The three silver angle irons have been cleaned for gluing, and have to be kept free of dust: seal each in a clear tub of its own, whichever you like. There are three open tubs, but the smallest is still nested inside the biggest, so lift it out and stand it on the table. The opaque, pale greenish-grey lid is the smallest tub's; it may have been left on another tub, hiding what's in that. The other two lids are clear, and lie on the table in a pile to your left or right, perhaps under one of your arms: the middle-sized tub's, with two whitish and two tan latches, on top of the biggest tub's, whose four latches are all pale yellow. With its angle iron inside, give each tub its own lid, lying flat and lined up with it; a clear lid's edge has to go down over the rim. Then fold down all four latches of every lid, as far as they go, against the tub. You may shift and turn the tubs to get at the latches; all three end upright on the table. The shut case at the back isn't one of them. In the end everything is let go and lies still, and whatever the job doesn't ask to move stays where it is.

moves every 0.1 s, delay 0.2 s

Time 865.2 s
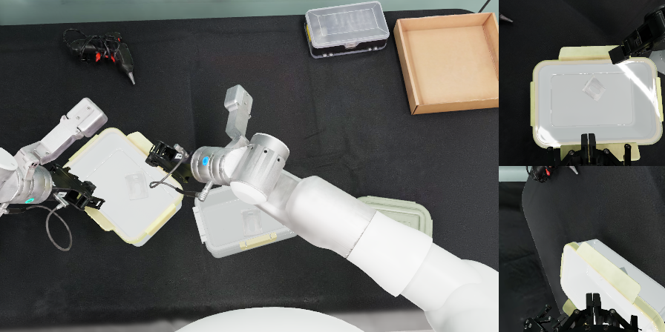C568 R456737353427561530555579474000e568695282 L436737334529591531573500432000e381650250

R499502498 L498500501
R500503498
R500503499
R500503499
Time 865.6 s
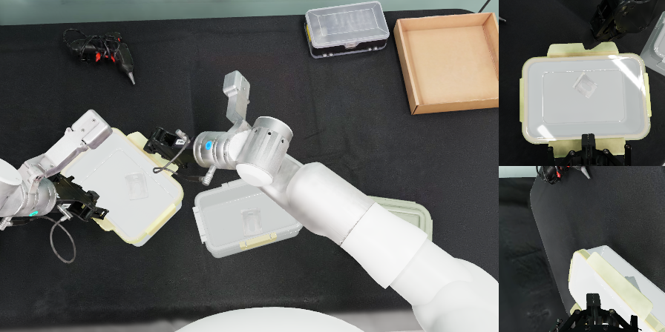C568 R456736355426560531554580474000e565695283 L437737332529591531573500432000e380650248

R500503499
R501503499
R501503499
R500502499
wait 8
R497507501 L501506500
R493514502 L501513501
R498516506 L495512494
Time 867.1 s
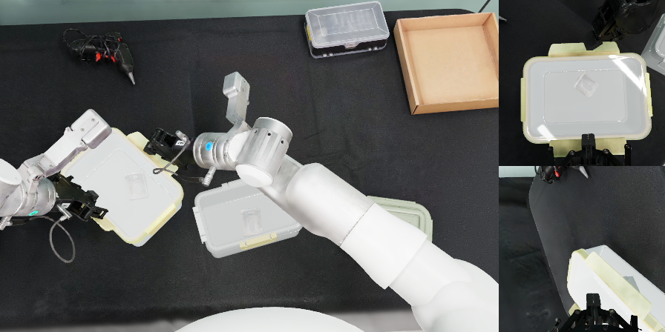C568 R456738356426560531554580474000e564695282 L437738333529591531573500432000e380650248

R506515511e489504497 L487509486
R509513512e490505496 L487510485
R504511507 L491512488
R501511503 L493516489
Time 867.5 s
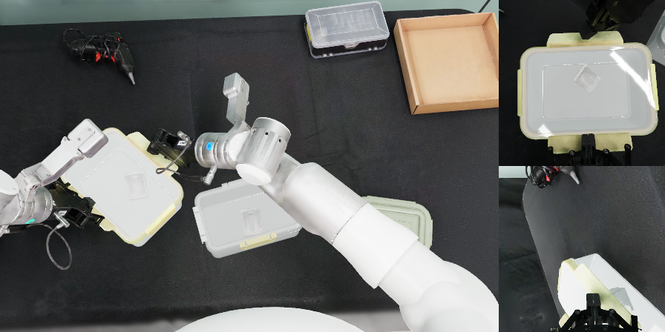C568 R457744359427561531555580474000e561696282 L433742330528591532573501432000e379651246

R501511501 L493519490
R499511497 L497518495
R498511495 L501516500
R497508495 L504510503
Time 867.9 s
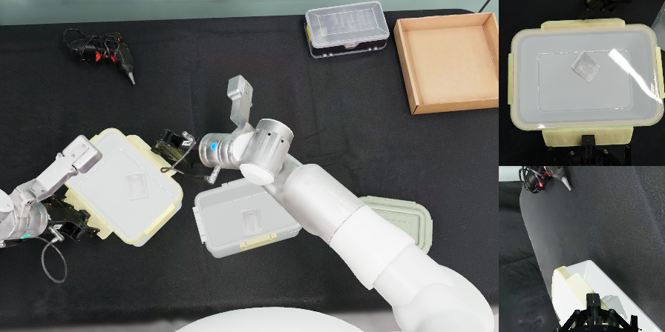C568 R457749359426560531554580474000e560697281 L431749327528591531573501432000e379653244

R497505495 L505505503
R497502497 L503502502
R498500498 L502501500
R501499502 L499500497
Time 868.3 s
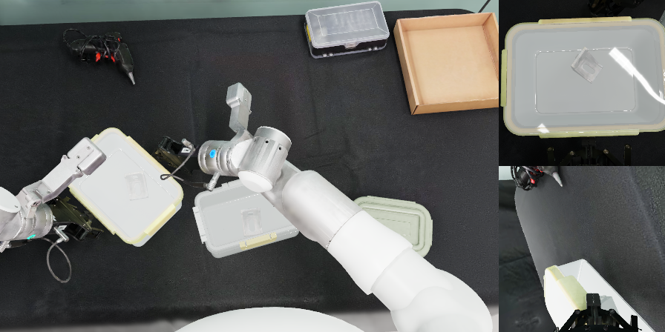C568 R457751358427561531554579473000e559698280 L432751328528591531573501432000e379653246

R504499505 L495500494
R503499505 L496500495
R501497504 L499500498
R500497501
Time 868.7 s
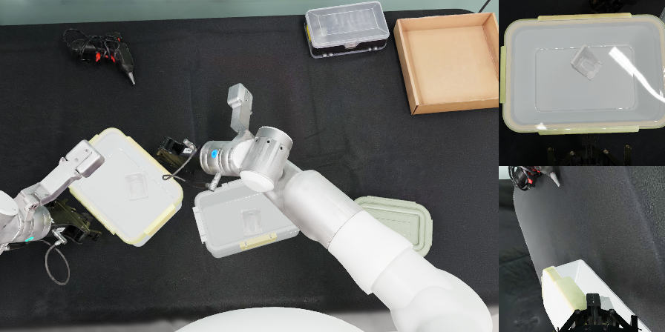C568 R458752359427561530555579473000e559698281 L431751327528591531573500432000e379653244

R499497501
R499497501
R500498501
R500498501
R500498501
R499497501
R499497501
R500498501
R500498501
R500498501
R502480504500500500514 L497483497500500500514
R505463506500500500505 L494466494500500500505
R519456505501500500515 L482457497501499500515
R533460500501500500511 L473457499501499500511
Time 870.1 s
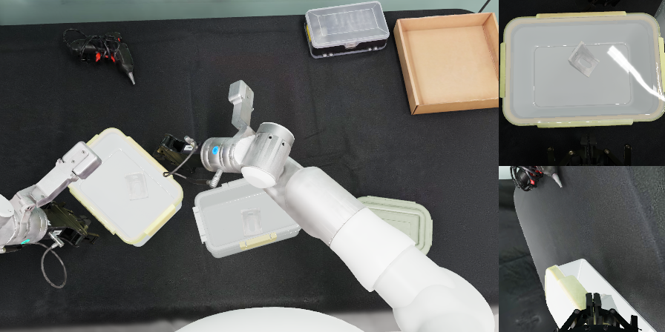C568 R459745359427561530555579473007e562698281 L430745324529591530573499431007e378652241

R537472500501501500522e526510489 L470466501502499500522
R532481498501501500515e517513486 L474474501502499500515
R515491497500500501509 L485487500501499500509
R505497500 L494495502
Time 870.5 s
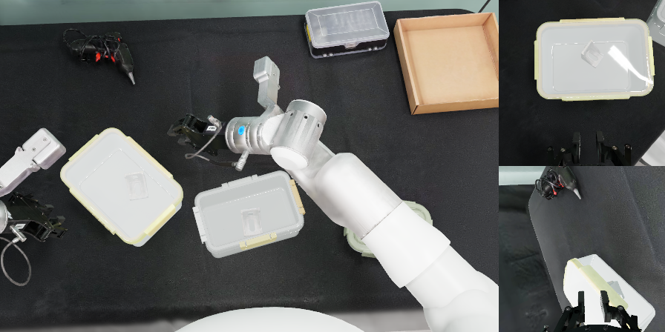C568 R471732359427561531555579474027e571698280 L420732323529591531573500431028e376650232

L499499501
hold
hold
hold
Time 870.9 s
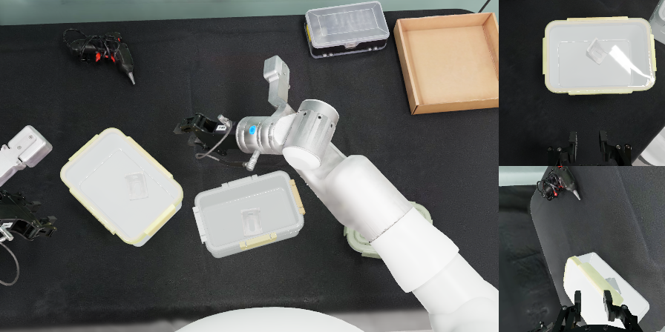C568 R473732359427561531555579474028e572699278 L419731323529590531573500432029e375650230

hold
hold
hold
hold
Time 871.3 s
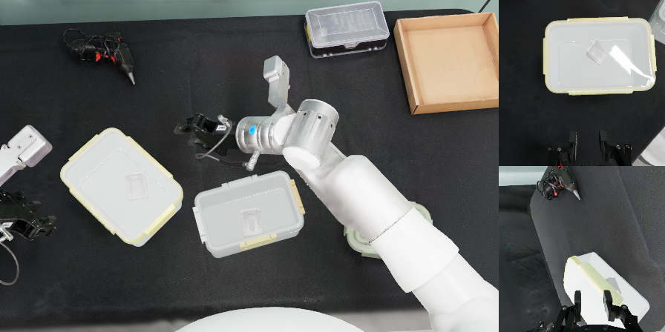C568 R473732359427561531555579474028e572699278 L419730323529590531573500432029e375650230

hold
hold
hold
hold
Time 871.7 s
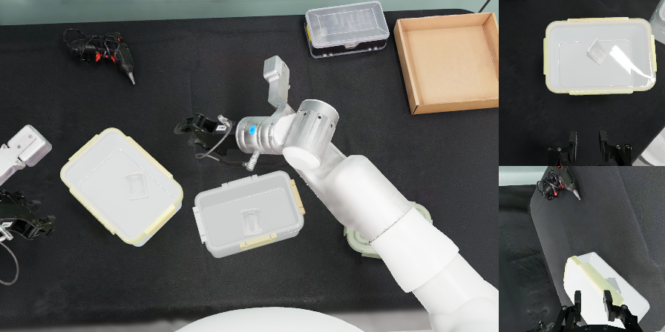C568 R473732359427561531555579474028e572699278 L419730323529590532573500432029e375650230

hold
hold
hold
hold
